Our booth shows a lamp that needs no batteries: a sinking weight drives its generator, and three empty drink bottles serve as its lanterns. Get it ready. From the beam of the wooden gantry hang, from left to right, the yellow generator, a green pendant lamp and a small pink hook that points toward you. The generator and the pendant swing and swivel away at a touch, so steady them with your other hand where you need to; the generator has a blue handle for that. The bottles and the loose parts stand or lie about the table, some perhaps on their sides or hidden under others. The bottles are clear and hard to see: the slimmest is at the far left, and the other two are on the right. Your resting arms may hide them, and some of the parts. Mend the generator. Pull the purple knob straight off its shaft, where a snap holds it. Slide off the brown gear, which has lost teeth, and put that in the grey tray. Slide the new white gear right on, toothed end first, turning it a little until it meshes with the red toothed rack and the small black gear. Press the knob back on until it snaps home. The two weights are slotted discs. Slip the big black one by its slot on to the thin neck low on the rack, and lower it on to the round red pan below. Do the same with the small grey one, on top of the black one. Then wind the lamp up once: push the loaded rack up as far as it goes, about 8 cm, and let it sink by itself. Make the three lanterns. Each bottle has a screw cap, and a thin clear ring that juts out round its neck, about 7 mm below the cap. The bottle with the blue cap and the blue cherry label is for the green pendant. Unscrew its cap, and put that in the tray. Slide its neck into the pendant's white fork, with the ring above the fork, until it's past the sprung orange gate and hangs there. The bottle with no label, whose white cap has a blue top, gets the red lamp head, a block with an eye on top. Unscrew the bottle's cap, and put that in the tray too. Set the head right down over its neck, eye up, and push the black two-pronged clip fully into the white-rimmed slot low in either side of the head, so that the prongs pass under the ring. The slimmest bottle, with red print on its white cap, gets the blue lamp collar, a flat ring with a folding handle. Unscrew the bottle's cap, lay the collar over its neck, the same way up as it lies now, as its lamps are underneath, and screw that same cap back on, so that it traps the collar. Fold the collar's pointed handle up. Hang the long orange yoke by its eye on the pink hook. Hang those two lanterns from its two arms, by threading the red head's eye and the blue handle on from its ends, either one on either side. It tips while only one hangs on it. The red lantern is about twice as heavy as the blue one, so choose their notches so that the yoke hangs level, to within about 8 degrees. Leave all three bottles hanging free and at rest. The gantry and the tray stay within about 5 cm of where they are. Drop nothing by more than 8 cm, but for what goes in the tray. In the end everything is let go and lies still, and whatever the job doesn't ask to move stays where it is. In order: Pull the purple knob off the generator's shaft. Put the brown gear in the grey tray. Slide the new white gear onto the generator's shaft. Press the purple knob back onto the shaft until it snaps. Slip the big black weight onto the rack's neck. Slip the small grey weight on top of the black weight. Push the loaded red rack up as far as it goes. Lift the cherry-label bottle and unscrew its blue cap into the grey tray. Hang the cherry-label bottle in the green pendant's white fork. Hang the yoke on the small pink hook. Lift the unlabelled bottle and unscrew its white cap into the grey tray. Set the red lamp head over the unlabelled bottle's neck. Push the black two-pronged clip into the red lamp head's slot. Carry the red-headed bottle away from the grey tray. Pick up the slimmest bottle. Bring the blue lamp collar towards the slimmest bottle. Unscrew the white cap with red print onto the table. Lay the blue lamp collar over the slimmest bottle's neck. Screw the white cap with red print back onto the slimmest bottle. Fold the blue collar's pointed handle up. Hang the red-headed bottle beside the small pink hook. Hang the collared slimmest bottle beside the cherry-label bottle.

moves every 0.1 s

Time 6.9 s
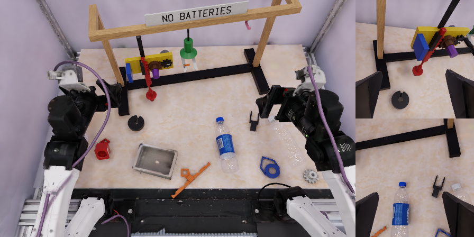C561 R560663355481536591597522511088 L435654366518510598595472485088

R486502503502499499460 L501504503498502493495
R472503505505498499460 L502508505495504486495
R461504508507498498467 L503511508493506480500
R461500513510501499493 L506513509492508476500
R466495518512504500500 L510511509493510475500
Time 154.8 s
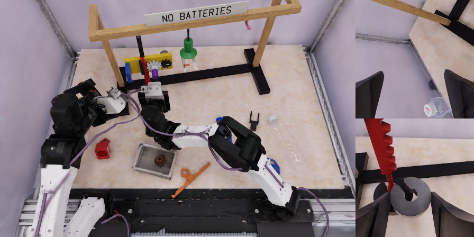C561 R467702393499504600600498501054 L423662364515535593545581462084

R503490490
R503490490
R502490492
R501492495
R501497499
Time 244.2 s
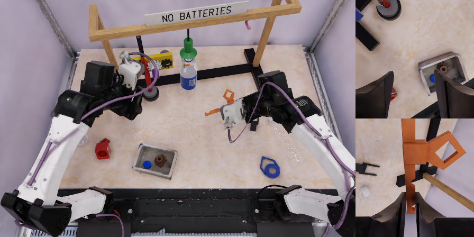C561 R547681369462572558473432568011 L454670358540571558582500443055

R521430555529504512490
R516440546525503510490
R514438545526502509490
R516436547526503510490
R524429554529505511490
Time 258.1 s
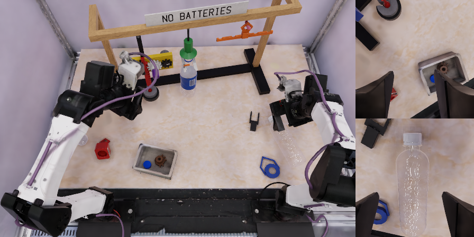C561 R587714360488591540595499530087 L454670358540571558582500443055

hold
R504505491493500497500
R508509481486500494500
R512513472480499492500
R514516466477499490500
R515522463476498489500
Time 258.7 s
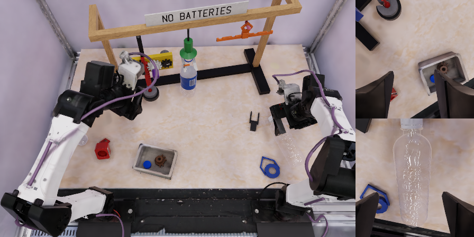C561 R589717355491596525596502529087 L454670358540571558582500443055

R515525464477497489500
R512520472482497491500
R509522480488497493500
R506523485493496495500
R505525487495496496500
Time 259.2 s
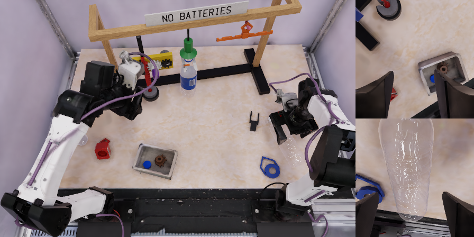C561 R591723349496599510596501528087 L454670358540571558582500443055

R504525489496496496500
R503522493497496496500
R504519495498497496500
R503518494498497497500
R503518493498497497500
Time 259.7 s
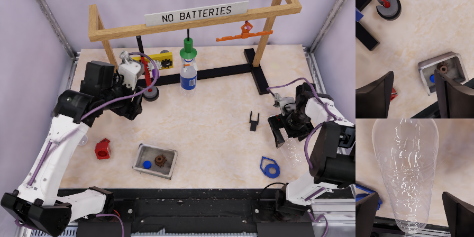C561 R592729349496600509596501529087 L454670358540571558582500443055

R503517492497497497500
R503517492497497497500
R503514492497497497500
R502511491497497497500
R502508491498497497500
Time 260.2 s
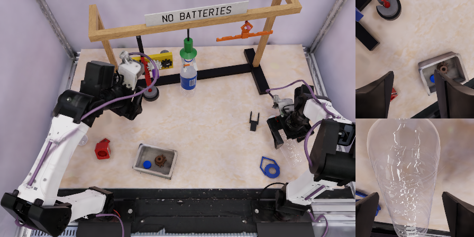C561 R592732349496600509596501529087 L454670358540571558582500443055

R502507491497497497500
R502507490497497497500
R502507490497497497500
R502506491497497497500
R502503495498497498500
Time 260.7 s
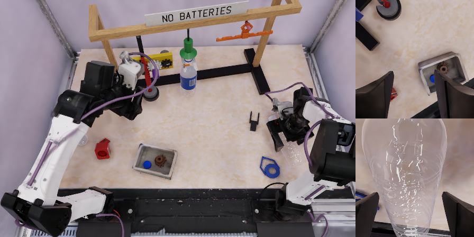C561 R592734347497600507596501529087 L454670358540571558582500443055

R502500499
hold
hold
hold
hold
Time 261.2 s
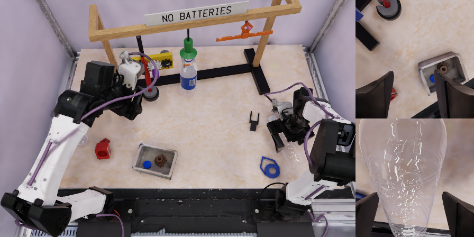C561 R593734346499600506595499531087 L454670358540571558582500443055

R499500500500500500460
R499500500500501500460
R499500500500501500460
R499500500500501500460
R499500500500501500460
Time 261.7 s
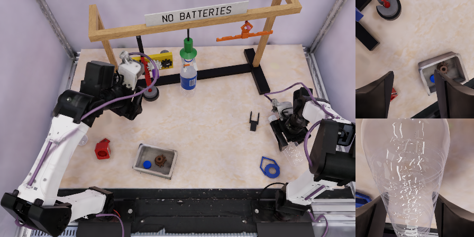C561 R593734346499600506595499532059 L454670358540571558582500443055

R499500500500501500460
hold
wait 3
R500485500 L505500497500503501493
R500470500 L510500494500505503493
R500462501 L512501493500506504495
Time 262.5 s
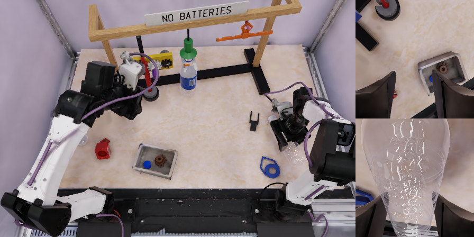C561 R592733346498600505595500531059 L454670358540571557582500443049

R489454505507496502490 L515501492499508506500
R478454504512493504490 L515501492499508507500
R476464501510493504490 L511500494499507507500
R467474503513491507490 L512500493499508507500
R460485504515489509490 L513499492499508508500
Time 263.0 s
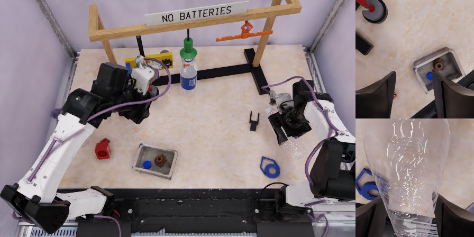C561 R586719348497599516592497539059 L461671354542574552575504434049

R452490505518487511490 L517499490499510509500
R448491507521486512490 L518500489499511510500
R449489513524487513490 L517501489499511510500
R448489517524487513490 L516501489499511510500
R448489518525487513490 L516500489499511510500
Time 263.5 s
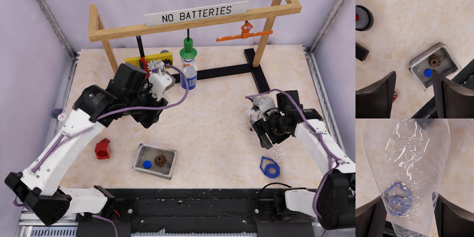C561 R568718347482592535584496554059 L470671350543578545564509424049

R447488519525486514490 L516500489499511510500
R447487519526487514490 L516501489499511510500
R447484520526487514490 L516501489499511510500
R445482521527486514490 L516501489499511511500
R445481521527486515490 L516501489500511511500
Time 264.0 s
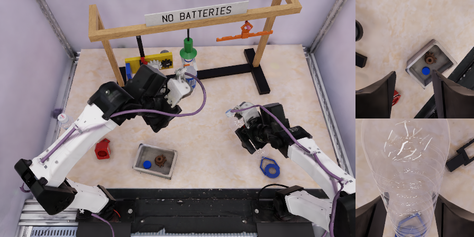C561 R552719349467580549574490566059 L477671346542582539553513416049

R445480521528487515490 L516501489500511511500
R445477521528487515490 L515502488499511510500
R445474522529487515490 L508501492499508508500
R446471524530488516490 L502501496500504506500
R447472524530488516490 L496500498500502505500
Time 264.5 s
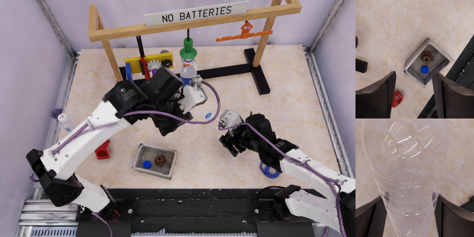C561 R531719351445560558561481577059 L483672343540586533542515410049

R446473523529488515490 L496499499501501504500
R446470522530488515490 L497499499500501503500
R445466522532487516490 L498499499500501503500
R461465520527491514490
R464464519527492514490
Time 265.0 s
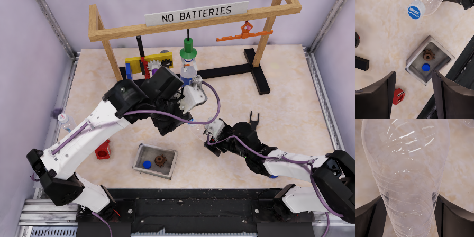C561 R515719354431541559551471581059 L483671343538586533541517410049

R467463516526492513490
R465467513524491512490
R475472510520493510490
R478469510519494510490
R479469508518494510490
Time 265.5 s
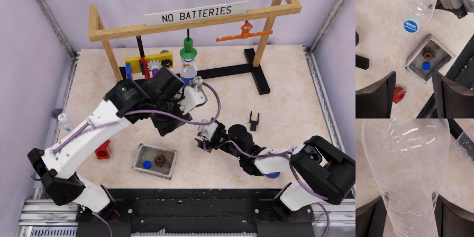C561 R506717357424526560548462579059 L482672342537587533540517410049

R479473506516493508490
R480475505515494507490
R482473505515494508490
R482472506515494508490
R482472506514494508490
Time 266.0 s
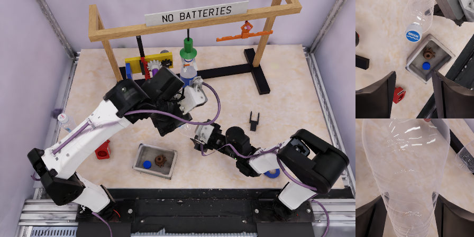C561 R502717358421520557546458578059 L482671343537587533540517410049

R482472506514495508490
R484472506513495507490
R486472506512496507490
R488471507511497507490
R489471507510498507490
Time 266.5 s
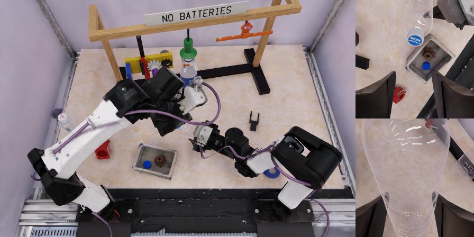C561 R500716357419517556544456578059 L482671343537587533540517410049

R490474507509498506490
R490475507509498505490
R492477506508498505490
R495485503505498503490
R498493501503499502490
